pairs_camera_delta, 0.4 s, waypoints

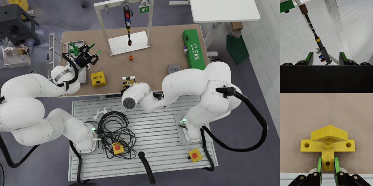R -70 -29 1191, -4 -25 97, 100 -9 2, 25. L -285 -297 1059, 74 -67 2, -67 -74 -10, 59. Camera 1127, -1 -34 -94

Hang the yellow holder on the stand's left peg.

R: position x=-3 y=-28 z=-49 grip=-25 | L: position x=+0 y=+0 z=+0 grip=+1
